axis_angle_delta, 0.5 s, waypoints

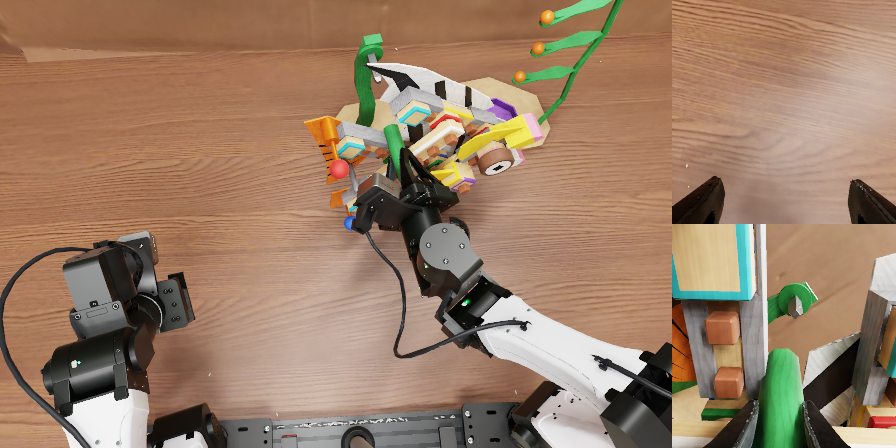R 371 -64 245, 99 16 -4, 13 -58 80, 22. L 214 294 177, 48 8 -87, 17 -98 0, 61. Camera 44 46 888, 34 -2 -94, -6 -100 0

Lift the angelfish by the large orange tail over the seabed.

right position: 0.7 0.4 1.9; rotation: 0.58 -0.81 -0.08 4.2; gripper: 0.0
left position: 0.0 0.0 0.0; rotation: 0.77 0.11 0.62 0.1; gripper: 6.0
